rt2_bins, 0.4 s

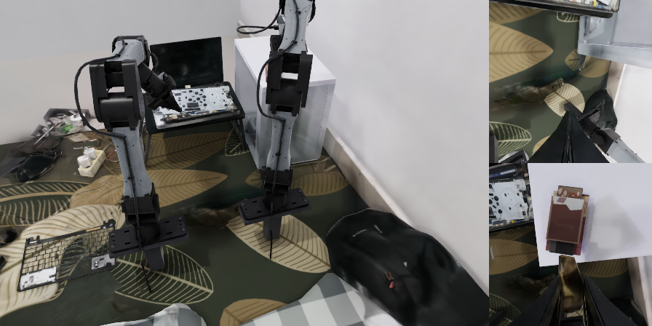R 293 -303 461, 42 -2 -91, -16 -99 -5, 24. L 311 31 349, -2 -57 -82, 1 -82 57, 0. Camera -610 113 942, 70 -23 -67, -30 -95 1

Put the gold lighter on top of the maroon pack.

0 160 129 126 126 133 119 199 128 128 128 128 128 128 255
